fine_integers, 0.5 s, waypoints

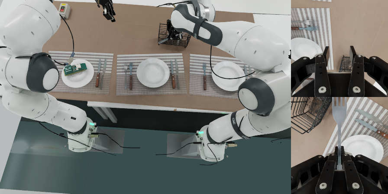R 481 -98 213, 3 24 -97, -84 -52 -15, 8. L 531 216 293, 3 -22 -98, 99 10 1, 42. Camera -184 -3 1022, 35 2 -94, 7 -100 1
48063,-9845,21250,-25555,14034,1264,802,53097,21602,29287,19875,21968,-2090,4243

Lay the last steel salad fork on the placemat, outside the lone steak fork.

43294,-17403,18760,-28055,10052,428,30,51262,24958,28960,20079,21711,-2375,4179
